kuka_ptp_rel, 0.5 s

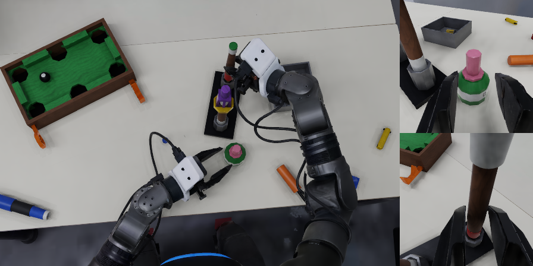R joints -56 -37 18 27 25 36 43, 434 -103 119, 60 63 -49, 73 -69 0, 17. L joints -12 18 -31 -15 -11 18 -26, 255 -64 66, 45 -87 -20, -89 -46 1, 36. Camera 75 -3 946, 26 -3 -96, -10 -100 0

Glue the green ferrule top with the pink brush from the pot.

R: PTP_REL {A1 0.83, A2 1.12, A3 0.42, A4 2.37, A5 -0.82, A6 -3.09, A7 -0.03}
R: GRIP(0.0)
L: GRIP(36.3)
